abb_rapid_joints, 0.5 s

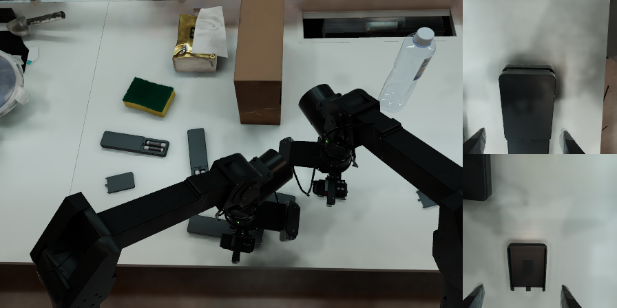R joints 28 115 87 -64 1 -54, 329 -130 58, -2 -1 -100, 99 -14 -2, 55. L joints -49 110 78 -57 -3 49, 234 39 41, -1 2 -100, -99 14 1, 50. Camera -1 4 864, 43 7 -90, 3 -100 -6
T_ROB_R: MoveAbsJ [27.8,115.3,87.0,-64.2,1.4,-53.9], vmax, fine, tool0;
T_ROB_R: g_MoveTo 54.5;
T_ROB_L: MoveAbsJ [-49.2,109.6,77.9,-57.2,-2.5,49.1], vmax, fine, tool0;
T_ROB_L: g_MoveTo 49.6;

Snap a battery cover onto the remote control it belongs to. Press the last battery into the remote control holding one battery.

T_ROB_L: MoveAbsJ [-50.1,111.2,78.3,-55.9,-2.5,48.3], vmax, fine, tool0;
T_ROB_L: g_MoveTo 16.5;
